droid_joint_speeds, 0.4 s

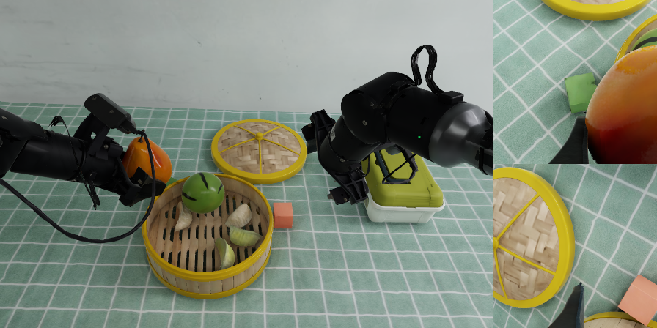R joints 26 111 -93 -13 50 100, 454 -112 135, 47 5 -88, -81 -38 -45, 78. L joints -1 99 -67 -56 38 83, 436 183 132, 52 -50 -70, -69 -72 0, 76. Camera 27 18 530, 74 0 -67, 2 -100 2

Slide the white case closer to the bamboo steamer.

[-0.27, -0.08, 0.11, 0.14, 0.02, -0.04, 0.23, -0.29, -0.24, 0.30, -0.02, -0.26, -0.16, 0.29]
